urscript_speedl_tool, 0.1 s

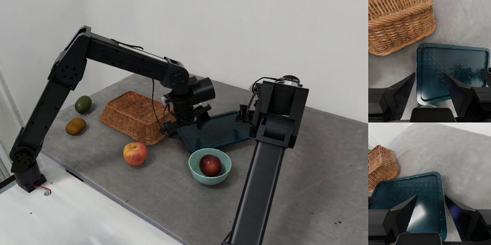R 213 532 765, -45 70 55, 89 29 36, 66. L 13 528 688, 12 93 34, 89 -26 38, 67. Camera 585, 0 58 82, 100 1 0

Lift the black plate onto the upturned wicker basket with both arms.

speedl(in_tool([0.005, -0.003, -0.004, 0.00, 0.00, 0.00]), a=5) # right
rq_move(60) # right
speedl(in_tool([0.000, 0.000, 0.000, 0.00, 0.00, 0.00]), a=5) # left
rq_move(61) # left
